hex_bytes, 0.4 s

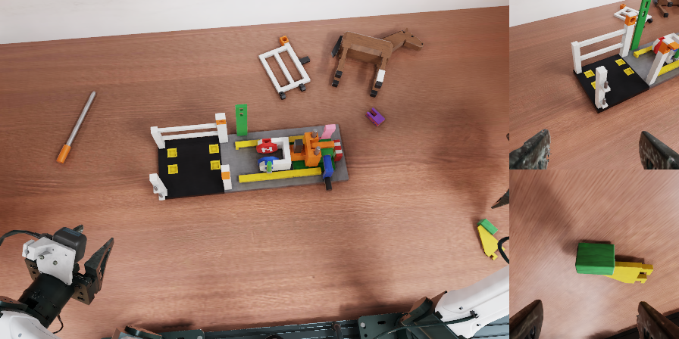R 529 829 196, -25 95 -16, 67 6 -74, 59. L -256 691 122, 33 45 83, 93 0 -37, 53. Camera 910, 1 94 33, 100 -1 0

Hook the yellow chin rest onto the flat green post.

80F7FD7FF7EE7FF80662580080080080080080077F
